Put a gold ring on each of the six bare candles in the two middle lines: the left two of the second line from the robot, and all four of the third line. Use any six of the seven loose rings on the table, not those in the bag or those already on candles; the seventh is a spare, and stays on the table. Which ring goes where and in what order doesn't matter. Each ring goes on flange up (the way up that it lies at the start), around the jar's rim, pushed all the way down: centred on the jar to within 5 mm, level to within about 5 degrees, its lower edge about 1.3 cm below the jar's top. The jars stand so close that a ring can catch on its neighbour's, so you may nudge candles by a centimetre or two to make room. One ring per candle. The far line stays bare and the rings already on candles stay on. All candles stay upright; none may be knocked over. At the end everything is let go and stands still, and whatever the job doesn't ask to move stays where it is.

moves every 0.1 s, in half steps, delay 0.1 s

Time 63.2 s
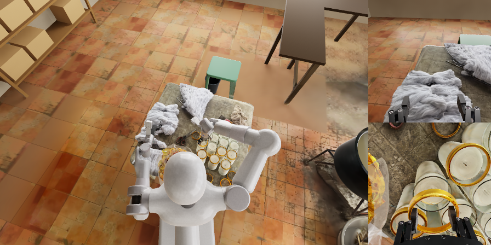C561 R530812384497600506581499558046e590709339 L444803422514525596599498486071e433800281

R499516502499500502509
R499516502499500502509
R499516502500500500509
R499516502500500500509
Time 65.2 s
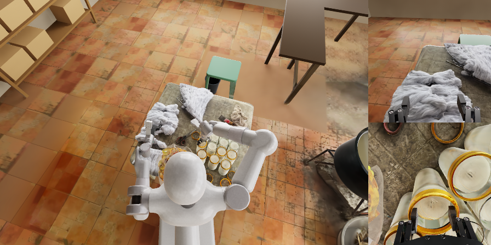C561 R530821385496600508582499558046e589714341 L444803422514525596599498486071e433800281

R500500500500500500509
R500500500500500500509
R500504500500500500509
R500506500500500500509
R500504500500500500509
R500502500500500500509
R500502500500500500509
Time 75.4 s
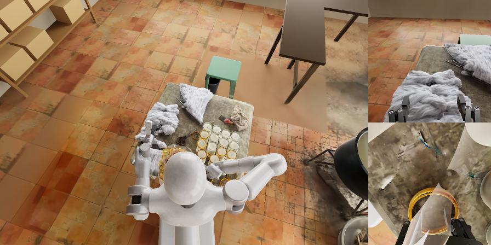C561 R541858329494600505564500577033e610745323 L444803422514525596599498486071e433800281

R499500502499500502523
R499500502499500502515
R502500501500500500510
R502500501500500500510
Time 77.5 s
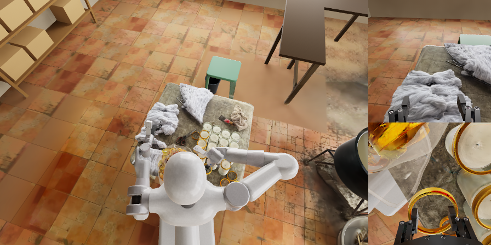C561 R535819339489599499567508574045e615729319 L444803422514525596599498486071e433800281

R514436580508512501510
R517452575506512500510e496458499
R517462569506512500510e493458502
R519466569506512500510
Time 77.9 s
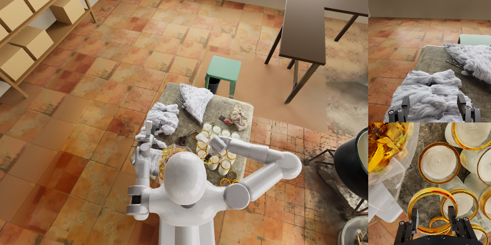C561 R538808353488599504573506568045e615722318 L444803422514525596599498486071e433800281

R521470570504512499510
R522476568504512499510
R524482569503514499510e484466511
R526486568501514498510e480462517
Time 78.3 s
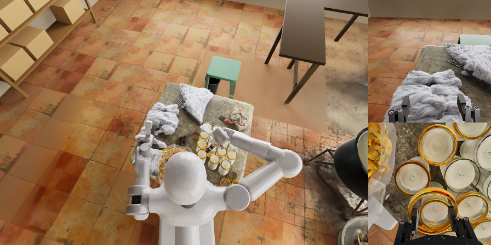C561 R542803366489599507579505561045e614718319 L444803422514525596599498486071e433800281

R531484573504514495510
R529492571504514495510
R528504568499514496510
R526508561499512497510e470478528
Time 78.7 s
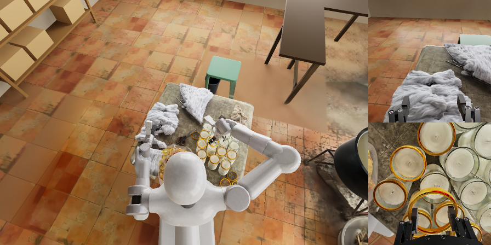C561 R548801380492599510585502553045e610713323 L444803422514525596599498486071e433800281

R524518554497510497510e467478529
R523518552499510496510
R516518541499508496510
R510516520499504497510
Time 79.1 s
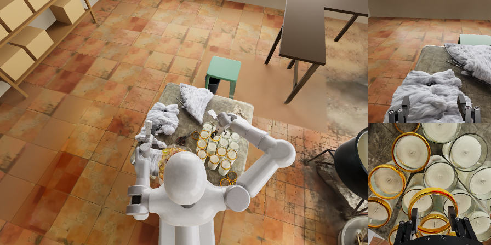C561 R553804391495599509589501546045e605711328 L444803422514525596599498486071e433800281

R506518513498502499510e479486514
R503522511498502499510e476484515
R505516516499502496510
R502512513499502497510
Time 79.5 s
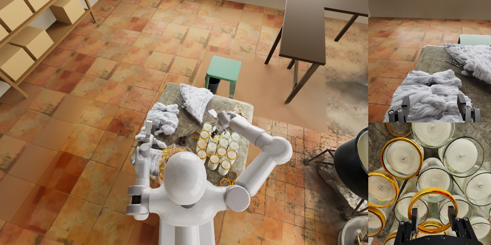C561 R555808394496600508590500544045e601710331 L444803422514525596599498486071e433800281

R504514508498502499510
R503514505498502499510
R503516505500502500510
R500516506500500500510
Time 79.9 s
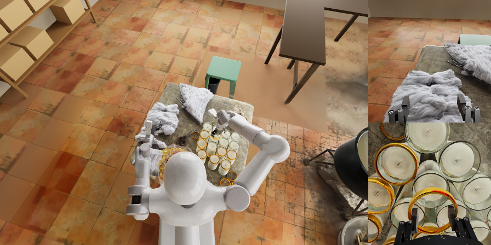C561 R555810396497600507590500543045e600711333 L444803422514525596599498486071e433800281

R501512503498500499510e489496507
R498504499498500499510e492492506
R499498502500500500510
R499498504502500501510
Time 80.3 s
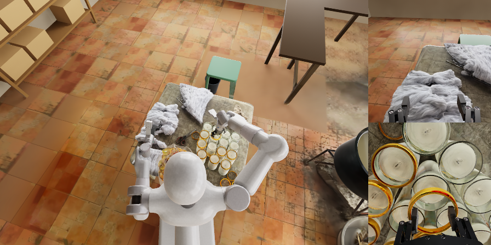C561 R555812396497600506590500543045e598711334 L444803422514525596599498486071e433800281

R499498502502500501510
R500498500500500500510
R500498500500500500510
R500500500500500500510
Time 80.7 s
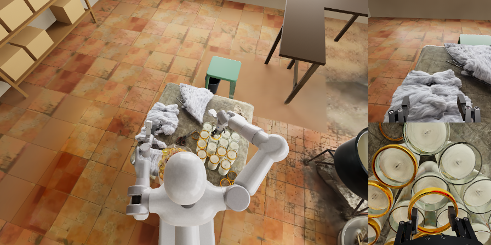C561 R555812397496600507591500543045e598711334 L444803422514525596599498486071e433800281

R499500502500500500510
R497506501500500500510
R497512501500500500510
R498516499500500500510
R498516499500500500510
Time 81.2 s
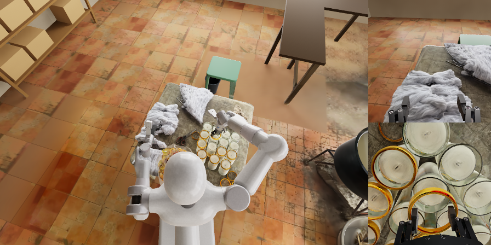C561 R555813397497600507591500542045e598711334 L444803422514525596599498486071e433800281

R497516501500500500510
R497516501500500500510
R498518499498500499510
R496518499497500501510
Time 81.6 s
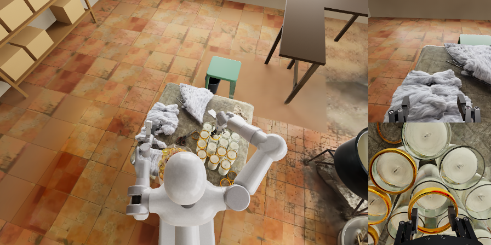C561 R555815398497600508591500542045e598712335 L444803422514525596599498486071e433800281

R496516499499500502510
R498516499500500500510
R499516497500500500510
R499512497500500500510
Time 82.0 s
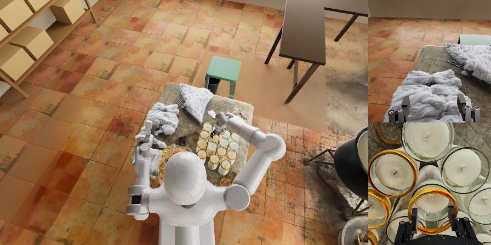C561 R554818398496600508591500542045e597714336 L444803422514525596599498486071e433800281

R501510498498500499510
R501510498498500499510
R501510498500498500510
R501510498500498500510
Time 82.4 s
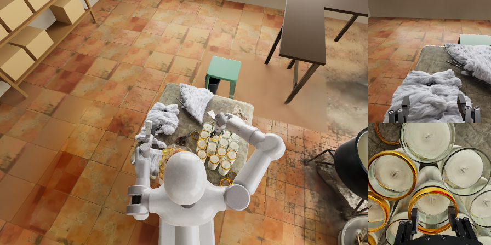C561 R554820398497600508591500542045e597715336 L444803422514525596599498486071e433800281

R499510496498500499510
R499510496498500499510
R501508498500500500510
R501510498500500500510
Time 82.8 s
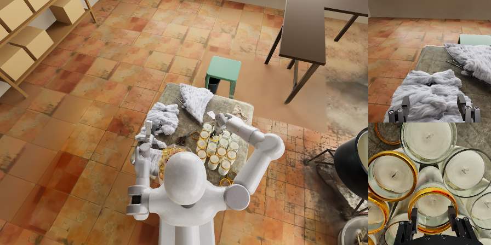C561 R554821398497600508590500543045e596715336 L444803422514525596599498486071e433800281

R501510496499500502510
R501510496497500501510
R501510496498500499510
R499510496498500499510
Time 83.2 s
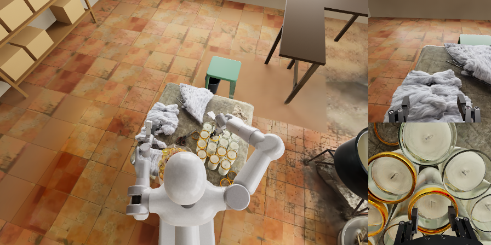C561 R554822398496600508590500543045e596716337 L444803422514525596599498486071e433800281

R499510496498500499510
R501510496498500499510
R501512496500500500510
R501512496500500500510
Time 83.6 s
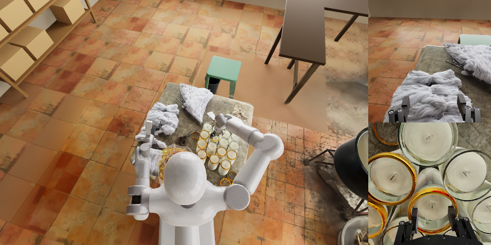C561 R554823398496600508590500543045e596716337 L444803422514525596599498486071e433800281

R500500500500500500510
R500500500500500500510
R500502500500500500510
R500502500500500500510
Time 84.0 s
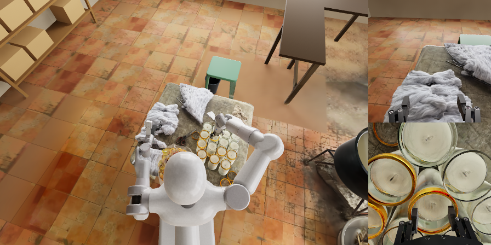C561 R554823399496600508590500543045e596716337 L444803422514525596599498486071e433800281

R500502500500500500510
R500502500500500500487
R500502500500500500487
R500502500500500500490
hold
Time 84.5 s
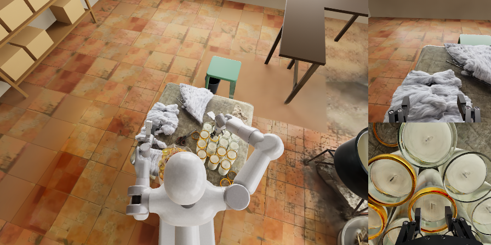C561 R554823399496600508590500543034e596716337 L444803422514525596599498486071e433800281

hold
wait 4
R499486502500500500491
R499472502500500500491
R505458497503500503494
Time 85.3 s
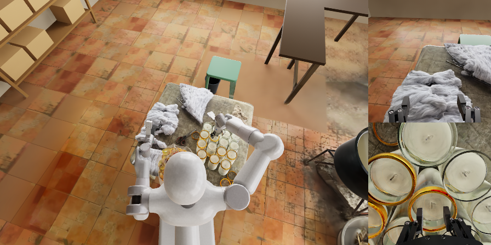C561 R554822399496600508590500543028e597716336 L444803422514525596599498486071e433800281

R509452490505498504500
R526458471506494506500
R536464455510492509500
R527478463505496510500
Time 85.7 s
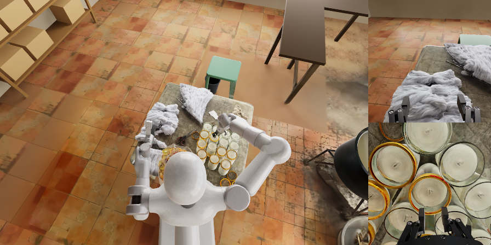C561 R557814395493599511589501546025e603713330 L444803422514525596599498486071e433800281

R526484460505496510500
R531488449508492509500
R540488437509492511500
R521490463505496510500
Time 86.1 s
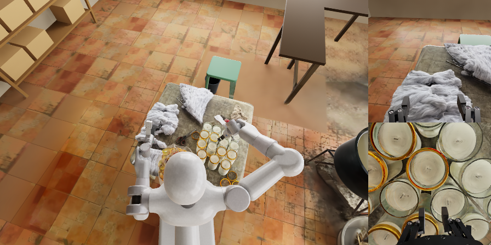C561 R564812385487598515586504551025e615714317 L444803422514525596599498486071e433800281

R519494460503498509500
R526496447506494508500
R533498431507494511500e546550393
R518496458506498508500e528538427
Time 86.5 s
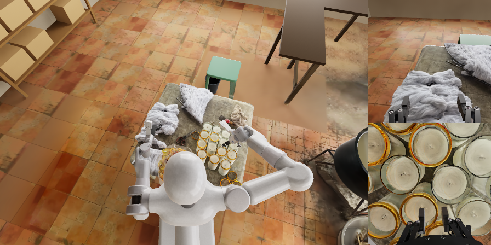C561 R569811376481596518583506555025e623718302 L444803422514525596599498486071e433800281

R515502454502500507500
R519504441503494505500
R523504430504496506500
R512500456504500506500
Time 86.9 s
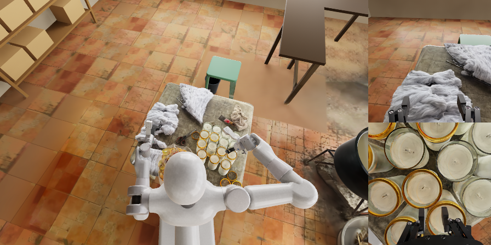C561 R574812365477595520581507559025e627726286 L444803422514525596599498486071e433800281

R509504454503498505500
R514508444503496503500
R515510429501498504500
R507508452e493502443
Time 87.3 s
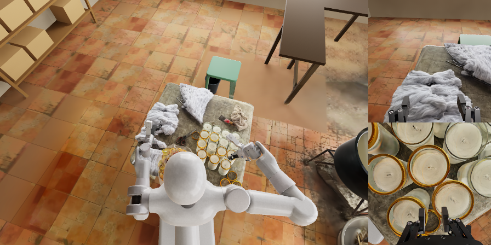C561 R577813355475594522579507561025e627733271 L444803422514525596599498486071e433800281

R507514452499498502500e493486451
R513528435498492499500
R512530426496496501500
R509530434497496501500
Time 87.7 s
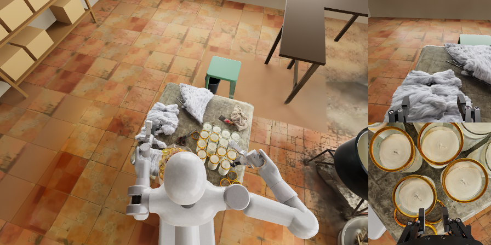C561 R579816344473594521577507564025e625733259 L444803422514525596599498486071e433800281

R506536437498494499500
R505536441498494499500e490468467
R498542442497492501500e492464480
R497552438496492499500
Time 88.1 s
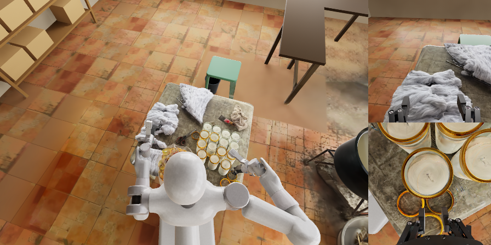C561 R581823334473594520573507568025e622730250 L444803422514525596599498486071e433800281

R495554439496492499500
R489552450498494499500
R487550462501496498500
R487542470501496498500e512480529
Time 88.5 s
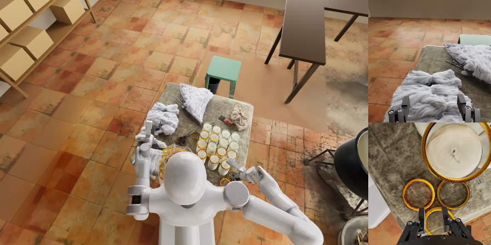C561 R579833324473594518570506571025e622726249 L444803422514525596599498486071e433800281

R492526480e511478531
R494526481498496499500
R494526487
R492522491
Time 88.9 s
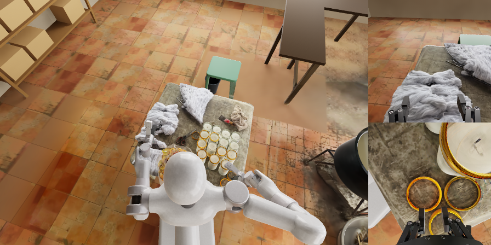C561 R578839320473595518568505573025e623724254 L444803422514525596599498486071e433800281

R494518494500498500500
R493516496e508494528
R497510497e506492525
R496510492
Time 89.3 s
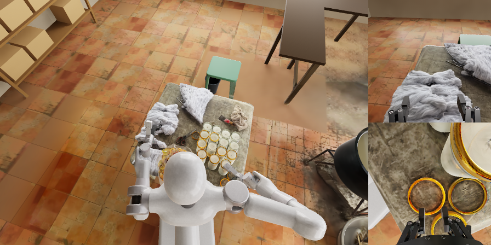C561 R576843319473594519568505573025e625724258 L444803422514525596599498486071e433800281

R497512495
R495514496
R496510499
R498504499
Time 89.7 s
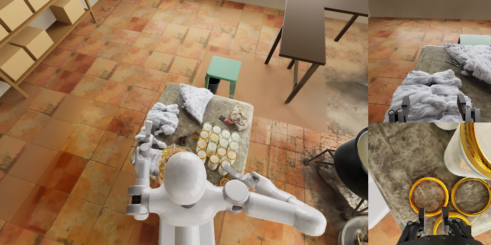C561 R576845318473595518567505574025e625724261 L444803422514525596599498486071e433800281

hold
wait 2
R495512503
R489524503
R484532505
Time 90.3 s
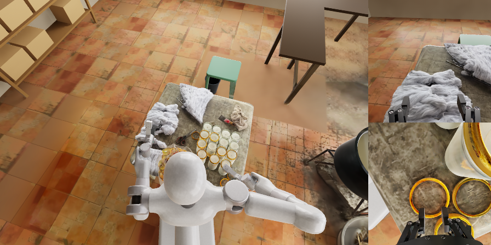C561 R575847318473595518568505573025e626725263 L444803422514525596599498486071e433800281

R485532508
R489524507
R492520504
R495518503
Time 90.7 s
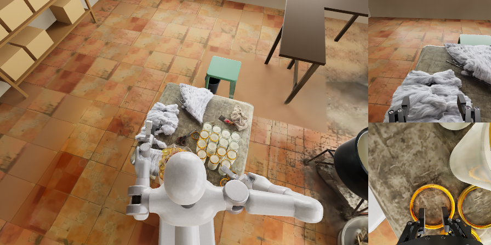C561 R573852319473595518568505573025e627727271 L444803422514525596599498486071e433800281

R497516501
R498514499
R498514499
R498514499
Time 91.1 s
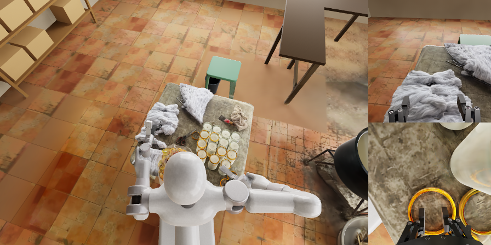C561 R572855320473595518568505573025e628729276 L444803422514525596599498486071e433800281

R500510500
R500508500
R501506498
R501504498503500499509
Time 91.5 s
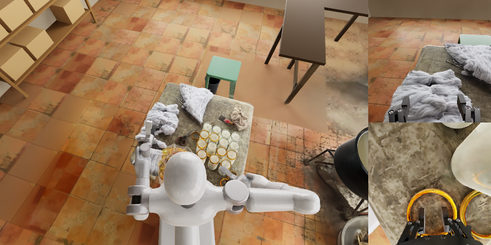C561 R572857320473595518568505574025e628730278 L444803422514525596599498486071e433800281

R500502500503500499509
R498500499500500500506
hold
hold
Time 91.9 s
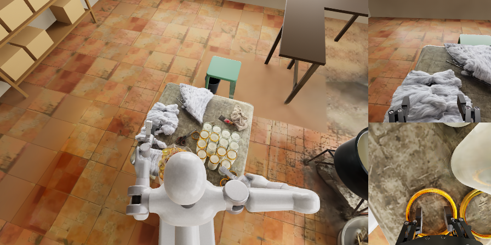C561 R573858320474595519568504573033e628730279 L444803422514525596599498486071e433800281

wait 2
R498500499500500500523
R498500499500500500523
R500500500500500500515
R500500500500500500510
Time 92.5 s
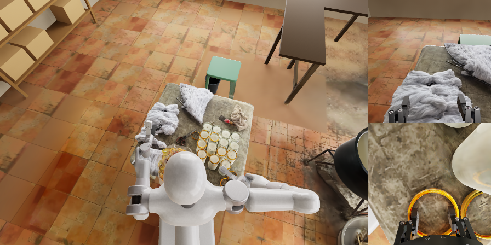C561 R572858320473595519568504573044e628730278 L444803422514525596599498486071e433800281

R500500500500500500510
R500500500500500500510
R500500500500500500510
R500500500500500500510
R500500500500500500510
R500500500500500500510
R502486501500500500510
R502474501500500500510
R511454506500504500510
R520440509500506500510
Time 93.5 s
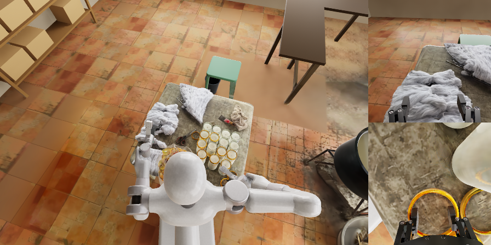C561 R573854319473595518568505574044e627728274 L444803422514525596599498486071e433800281

R539426521500510500510
R552418528498512499510e481460422
R559410538501514498510e479460436
R555410531499514497510
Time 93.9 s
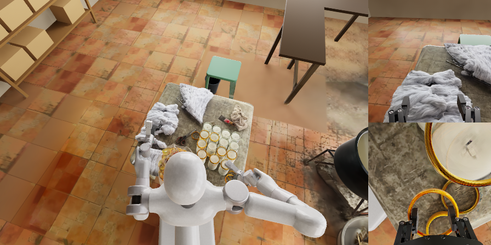C561 R580839324474595518572506569044e625723259 L444803422514525596599498486071e433800281

R544414538499516497510
R532414550503516499510
R513422557504512499510
R500430559504510499510e504502508
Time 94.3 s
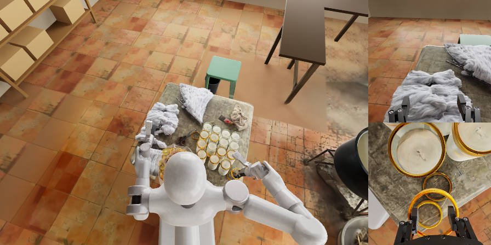C561 R587822331477595519579507561044e622720252 L444803422514525596599498486071e433800281

R480436567506508502510e513510530
R470442572506506502510
R462454572506504502510
R460466571508502501510
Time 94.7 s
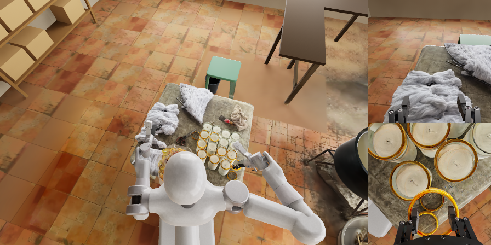C561 R583811343477595523583507556044e624723257 L444803422514525596599498486071e433800281

R460472565506502502510
R455478559504500501510
R453482560504500499510
R447484558504500501510
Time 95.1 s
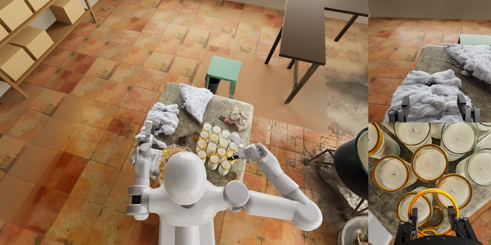C561 R575806355477594526584506554044e627727270 L444803422514525596599498486071e433800281

R446490556502498501510
R446498556503498499510
R445500552501498498510
R449508546501500498510
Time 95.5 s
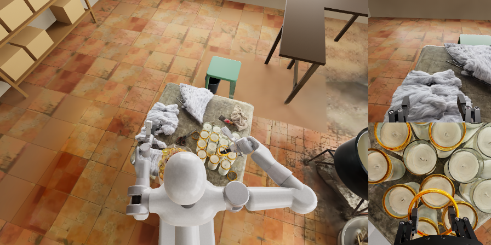C561 R564805365477594526584506554044e627729285 L444803422514525596599498486071e433800281

R455512540501500498510
R463516530498498499510
R477512518498498499510
R485514514499500497510e491514527
